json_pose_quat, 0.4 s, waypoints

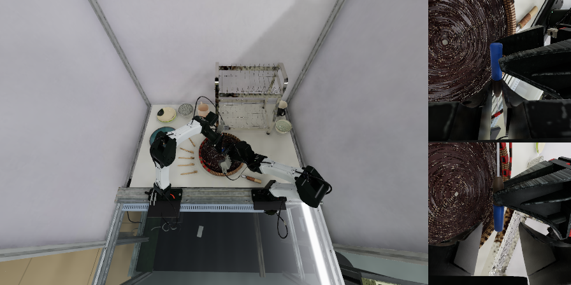R 252 -59 138, 47 71 -53, 41 35 84, 56. L 238 -20 135, -26 -65 -71, -56 -50 66, 13. Camera -190 -4 979, 50 2 -87, 1 -100 -2
{"right": {"position": [0.252, -0.059, 0.138], "rotation": [0.104, 0.313, 0.816, 0.474], "gripper": 0.056}, "left": {"position": [0.238, -0.020, 0.135], "rotation": [0.378, 0.867, -0.325, -0.009], "gripper": 0.013}}

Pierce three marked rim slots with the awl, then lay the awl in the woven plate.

{"right": {"position": [0.203, -0.113, 0.176], "rotation": [0.103, 0.472, 0.746, 0.459]}, "left": {"position": [0.241, -0.015, 0.136], "rotation": [0.379, 0.858, -0.347, -0.011], "gripper": 0.000}}
